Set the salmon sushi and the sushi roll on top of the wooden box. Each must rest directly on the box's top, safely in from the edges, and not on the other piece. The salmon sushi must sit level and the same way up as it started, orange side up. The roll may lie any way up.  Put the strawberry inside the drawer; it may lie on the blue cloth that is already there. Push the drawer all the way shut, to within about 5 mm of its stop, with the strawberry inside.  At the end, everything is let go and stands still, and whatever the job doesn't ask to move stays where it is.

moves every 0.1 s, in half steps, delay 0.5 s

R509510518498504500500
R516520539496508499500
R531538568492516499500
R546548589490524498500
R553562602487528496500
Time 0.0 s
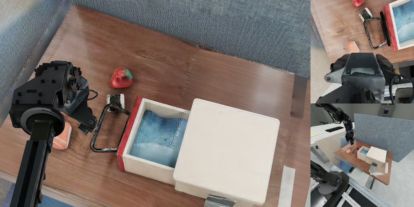C565 R466656317494599511418489557056

R559570605485530495500
R553566596486526498500
R546564585488522498500
R535548559492516497500
R524538539494512497500
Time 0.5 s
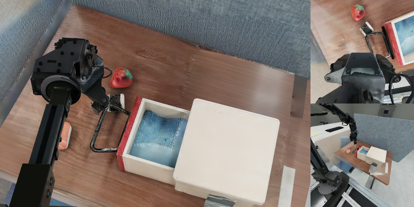C565 R472661331496600508424492565056

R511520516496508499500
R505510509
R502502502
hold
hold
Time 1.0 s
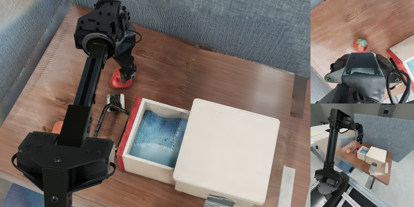C565 R483673351499600499437500578056

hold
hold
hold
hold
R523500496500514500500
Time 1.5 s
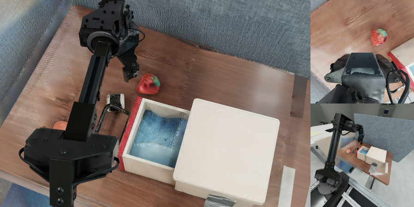C565 R483674352499600499438501579056

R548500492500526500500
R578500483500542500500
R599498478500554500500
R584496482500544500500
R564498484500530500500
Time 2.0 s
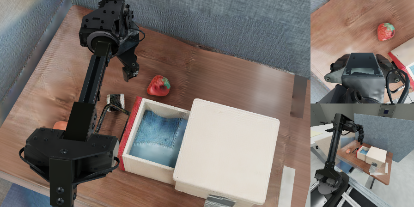C565 R483674352499600499441500581056

R532500491500514500500
R511498498
hold
hold
R496500501
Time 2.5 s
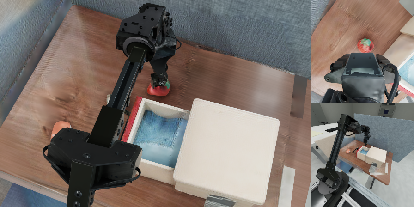C565 R500674349500600499470501595056

R496500501
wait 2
R496528499
R496554497
R496564499
R495570495
R497558495
R499544496
R498524498500500500471
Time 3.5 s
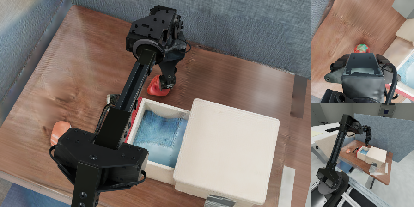C565 R503675349500600500474500597056

R498512498500500500471
R498506500500500500482
R498506500500500500486
R498504500500500500487
R498504498500500500487
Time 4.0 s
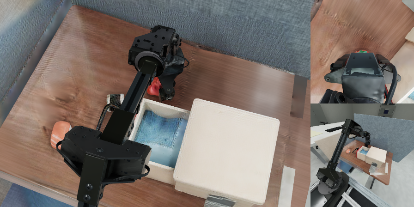C565 R503688348500600499474501597045

R500484498
R500464500
R500438498
R500416502
R499414504
R501420508
R501452504
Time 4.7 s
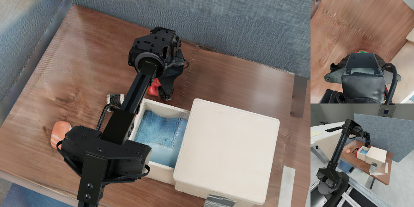C565 R503688348500600499474501597041

R501476504
R500488500
R500490502
R500490502
R500490502
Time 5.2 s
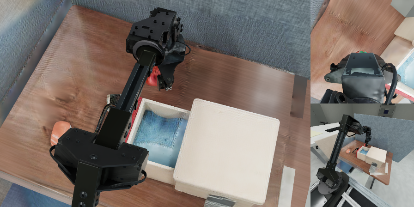C565 R503675348499600497474502597041

R500492500
R500494500
hold
hold
hold
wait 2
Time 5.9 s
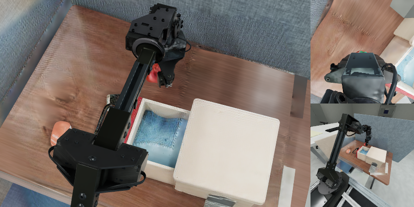C565 R503673348499600498474502597041

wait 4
R500484490498510500490
R499464480500520500490
R501448449502522500490
R502444417502524500490
R499448396502528498490
R507450390505532497490
R509486402504536499490
R510518418504540499490
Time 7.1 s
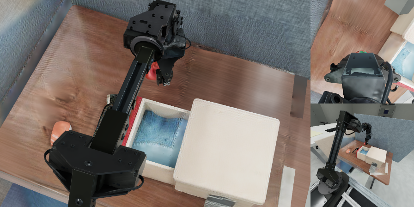C565 R502668345499600498482502598041

R507554444502534498490
R506572466500528500490
R503564484498518502490
R503548492498512502490
R503540494498506500490
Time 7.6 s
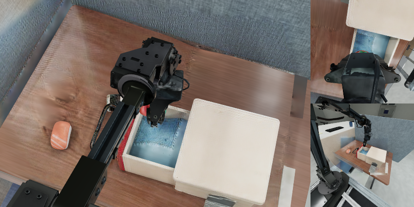C565 R501662320499600499512501599041

R503534496
R503524496
R503518496
R502512498500500502514
R503508496500500500511
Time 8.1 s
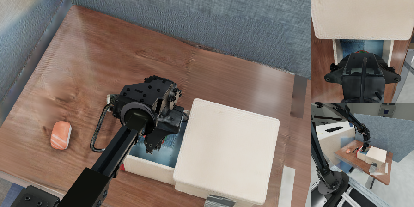C565 R501673317500600500526500597041

R503508496500502500507
R503508496
R502506498
R502504498
R500504498
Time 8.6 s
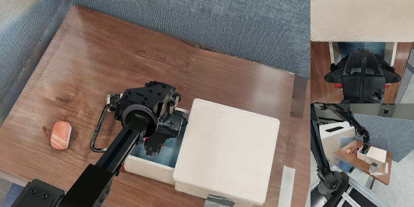C565 R501676316500600500526500596050

hold
hold
hold
R500476500
R500452500
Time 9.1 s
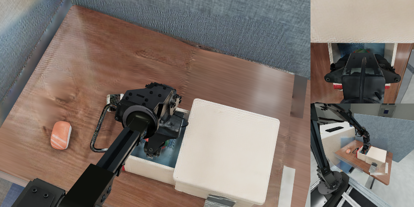C565 R501677316500600499527501596050

R495420503499500492474
R490398509499500484474
R453392524498496473484
R415398536497494469500
R398434537496488467500
R399466535494486464500
R421528525490488464500
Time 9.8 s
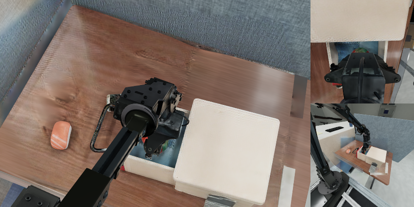C565 R501670314501600494529505595033

R438576520490490464500
R462604508487492469500
R475608502486492475500
R486578500491494482500
R488552498492496488500
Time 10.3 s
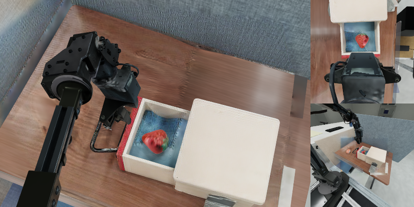C565 R486654321533594489532500595024

R492522501497496495500
R493506503
R493498503
R493498503
R493498503
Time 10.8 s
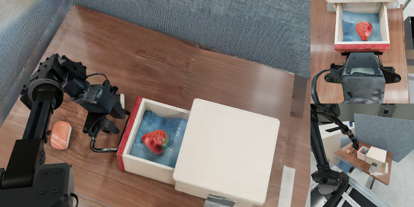C565 R483674322550585483530501595024

R493498503
R496498501
hold
hold
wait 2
R515496496
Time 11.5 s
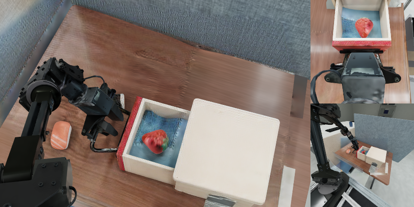C565 R482676322552584483529502596024

R529494495
R542496491
R549496488
R564494483
R575496478
R588496474500506498500
R590496471498508498500
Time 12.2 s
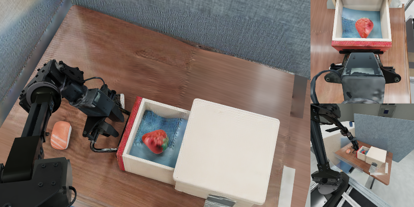C565 R483676321553583483527502596024

R567496479498508500500
R558496482500508500500
R554496481
R550496482
R548496482
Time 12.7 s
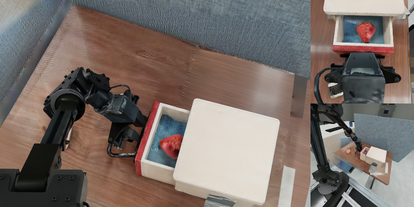C565 R496676318552584485526502597024

R541498485
R537496486
R528496489
R526498488
R526498488
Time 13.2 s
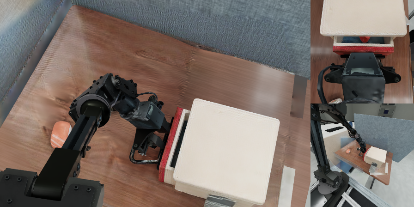C565 R505676316552584484527501596024

R529496487
R531496487
R524498488
R518496491
R515496493
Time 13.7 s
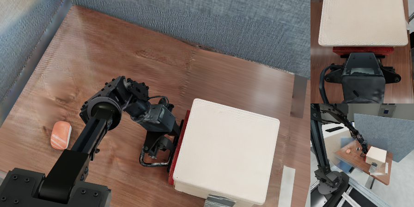C565 R509676315552584484528501596024

R514496492
R514496492
R514496492
R511498494
R509498495
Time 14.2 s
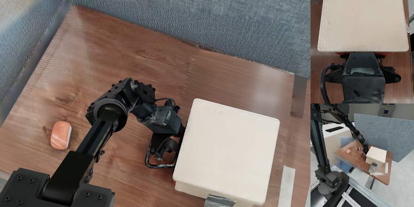C565 R511676314552584484528501596024

R507498495
R507500495
R507498497
R504500499
hold
R504498501
R504500499
R485488506499496508532
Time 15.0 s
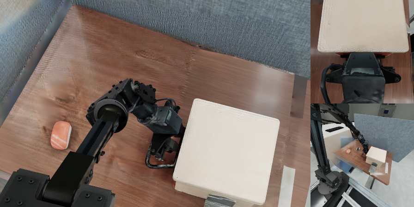C565 R511676314552584485527501596024

R469474513499492516532
R437478536501486533520
R408488561504476547500
R386502586506470548500
R374512594507470542500
R371522590507468540500
R375526576505466539500
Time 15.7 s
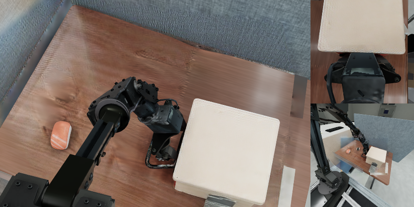C565 R510674314545588484523506597053

R403520554503474531500
R425516536501482520500
R444512519498488512500
R454508510499492506500
R457508505499492504500
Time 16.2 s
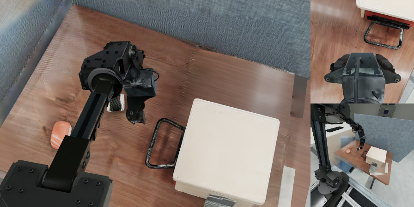C565 R490673334510599498501502600055

R459506505499492504500
R461506503499494504500
R459506503497494504500
R467504502499494504500
R481504503
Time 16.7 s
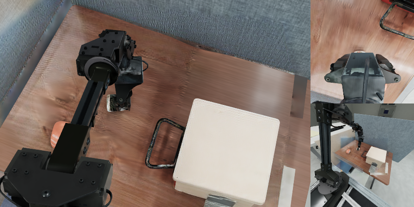C565 R485674338503600499496501600055

R494500501
hold
hold
R502528500
R506556499
R509566497
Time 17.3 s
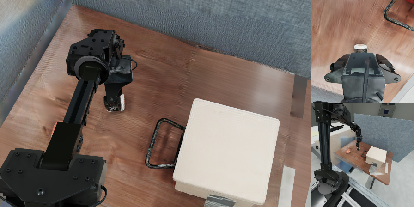C565 R480675338501600499493501600055

R507568493
R503556494
R503542494
R503524494498500500464
R503510496498500500464
R503504496498500500476
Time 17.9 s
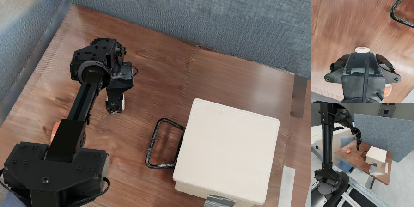C565 R480684339501600500492500600055

R505502497500500500487
R504500499500500500488
R504502499500500500488
R502502498500500500488
R502480498
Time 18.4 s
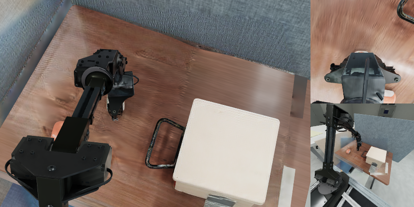C565 R480690339501600499492501600032

R500458500
R509430495
R517410493
R528416489
R537430486
R528456491
R516478499
R506490501
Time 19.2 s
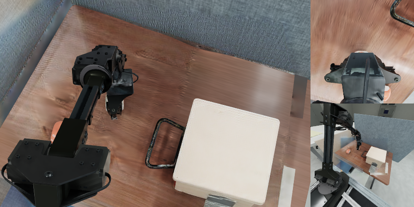C565 R481682337500600497491503600031

R504492501
R502494500
R502494500
R502496500
R502496500
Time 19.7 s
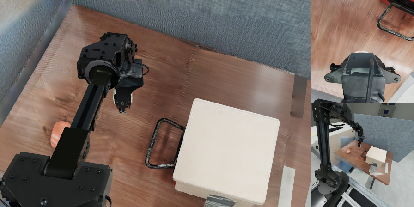C565 R485673335501600499492501600031

hold
hold
hold
hold
R505478497500512500490
R511458494500526500490
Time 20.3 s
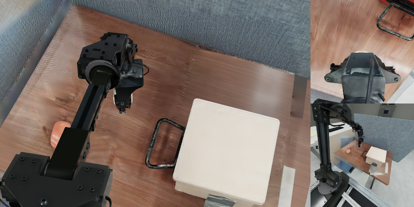C565 R485673335501600499492501600031

R541444475500542500490
R568438459502552498490
R597450442502554498490
R613462430502552498490
R619476421500554500490
R621480419500556500490
R620482417500554500490
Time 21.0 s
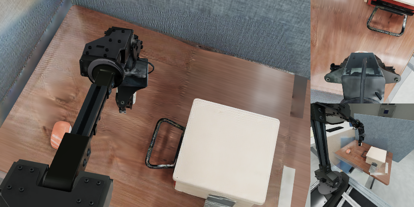C565 R491664331500600498514502599031

R620486417500552500490
R609498423500554500490
R595514431500556500490
R560528456498544500490
R532536477500534500490
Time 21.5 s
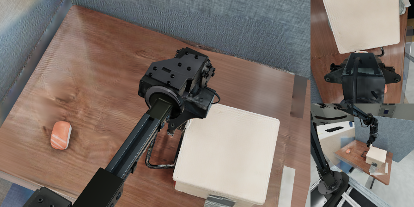C565 R517657315500600499552501586031

R511540494500518500490
R502534500498506500490
R498526500
R498518500
R500510502500502500517
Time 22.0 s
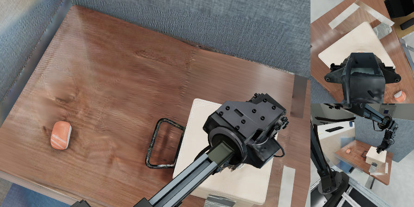C565 R534657301500600499579501562031

R498508502500502500517
R498508502498502502512
R498510502
R498508502
R498504500
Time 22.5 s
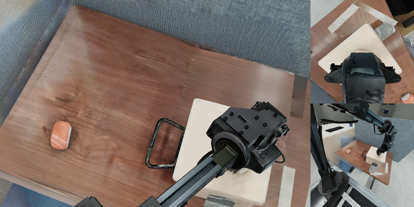C565 R535662301500600499581500559035

hold
hold
R500478500
R500454500
R498444502502484498509
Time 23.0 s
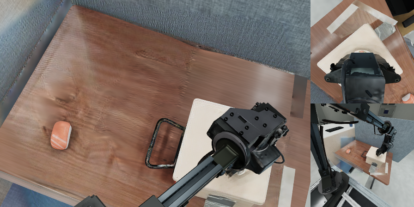C565 R535663301500600499582501558046

R499446504503470496509
R478458510503448496506
R457474515502434498500
R421496523502428500500
R396510529500426500500
R389518532500424500500
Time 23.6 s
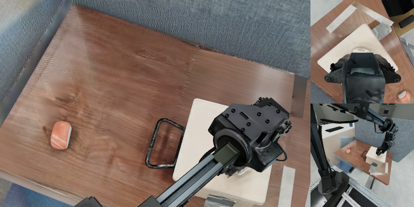C565 R534657301498600497577504564054

R393520534502424498500
R397522531502422498500
R398522529502420498500
R398522529502420500500
R398522529502420500500
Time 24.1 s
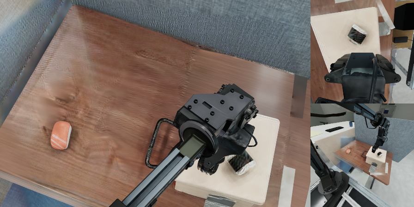C565 R518657305498600497529504596055

R398524527500422500500
R396526527500420500500
R396526527500420500500
R396528525500420500500
R395532523498420500500
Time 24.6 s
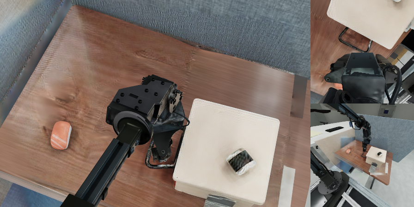C565 R496663311499600498466502594055

R395532523498420500500
R399530523500422500500
R403528524500426498500
R426518518500444498500
R447512513502462500500
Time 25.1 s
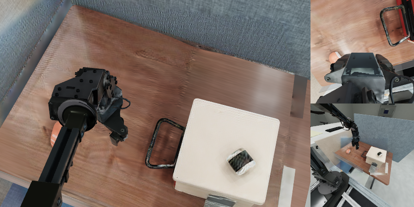C565 R476668317500600499420500560055

R474504508502480500500
R491500507502492500500
R495498505
R497498506
R497498504
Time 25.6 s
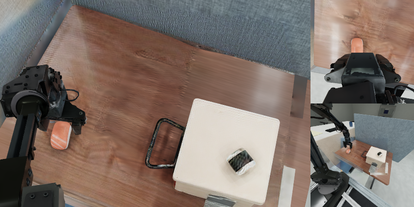C565 R456675321500600496400501507055

R495498503
R497496504
hold
hold
hold
hold
